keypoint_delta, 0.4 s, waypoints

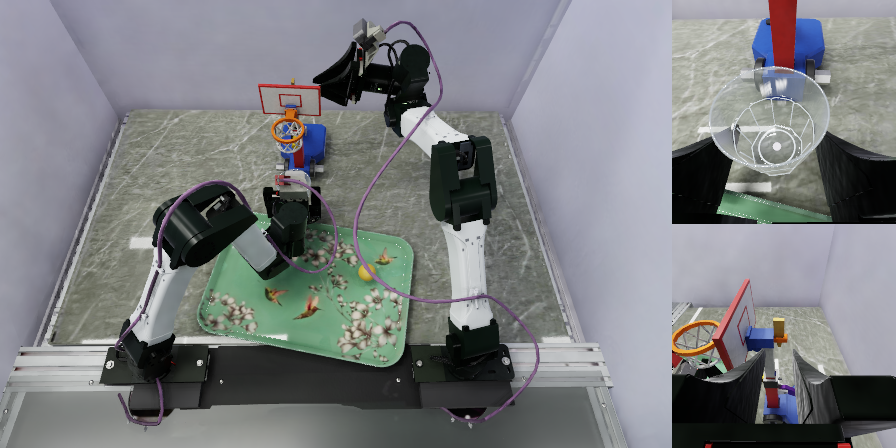R -29 583 710, -99 -13 4, 4 -3 100, 29. L -91 827 600, -3 10 99, 100 1 3, 76. Camera 878, 1 85 53, 100 -1 0

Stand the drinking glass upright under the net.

R500500500500500496500499505 L500502500483498500518499500
